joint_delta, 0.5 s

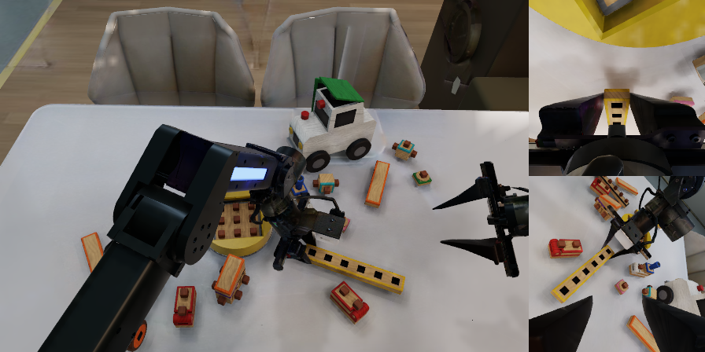R joints -35 123 63 -47 -55 19, 312 -293 177, 30 78 -55, 79 12 60, 51. L joints -36 166 121 -40 28 83, 373 -102 17, -22 -44 -87, 88 -47 2, 31. Camera 5 27 702, 64 -7 -76, -11 -99 0

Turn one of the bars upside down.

R500500500500500500501 L501509506495503497469
